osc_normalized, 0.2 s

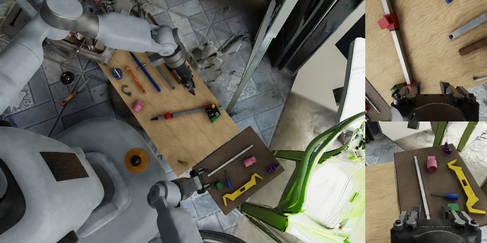R 400 -221 226, 62 -14 -77, -23 -97 -1, 41. L 555 114 213, 12 -49 -86, 54 76 -36, 39. Camera 279 -181 1424, 13 17 -98, 81 -58 0

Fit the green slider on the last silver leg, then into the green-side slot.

[-0.054, -0.167, -0.036, -0.040, -0.102, 0.006, 0.17, -0.021, 0.054, -0.011, 0.004, 0.074, 0.131, 0.22]
